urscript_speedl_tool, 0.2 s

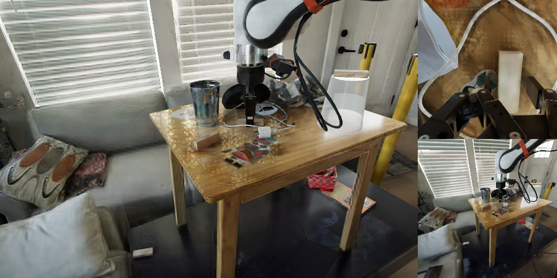R 103 295 651, 0 100 0, -13 0 -99, 47. Camera 310, -3 48 88, 100 7 0

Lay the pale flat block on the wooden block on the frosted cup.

speedl(in_tool([0.000, 0.000, 0.000, 0.00, 0.00, 0.00]), a=5)
rq_move(118)
